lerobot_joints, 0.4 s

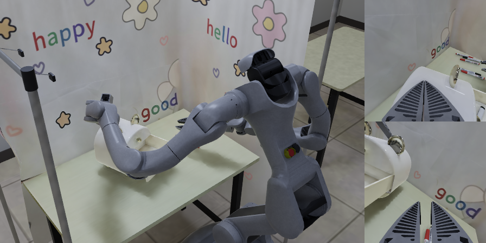R joints -76 -24 -21 -130 -13 -28 1, 512 -54 158, 88 33 -33, 45 -80 40, 26. L joints 29 55 9 -103 -27 52 -51, 621 242 251, 52 -55 -66, -73 -69 0, 0. Camera -794 1015 1332, 63 -53 -56, -64 -77 0
{"right_j1.pos": -75.9, "right_j2.pos": -23.9, "right_j3.pos": -21.1, "right_j4.pos": -130.2, "right_j5.pos": -13.2, "right_j6.pos": -28.2, "right_j7.pos": 1.0, "right_grip.pos": 21, "left_j1.pos": 29.4, "left_j2.pos": 55.4, "left_j3.pos": 8.9, "left_j4.pos": -102.7, "left_j5.pos": -27.3, "left_j6.pos": 51.9, "left_j7.pos": -50.7, "left_grip.pos": 0}

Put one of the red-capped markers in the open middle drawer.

{"right_j1.pos": -72.4, "right_j2.pos": -25.1, "right_j3.pos": -27.4, "right_j4.pos": -132.6, "right_j5.pos": -26.0, "right_j6.pos": -47.3, "right_j7.pos": -0.3, "right_grip.pos": 22, "left_j1.pos": 29.4, "left_j2.pos": 55.4, "left_j3.pos": 8.9, "left_j4.pos": -102.7, "left_j5.pos": -27.3, "left_j6.pos": 51.9, "left_j7.pos": -50.7, "left_grip.pos": 0}
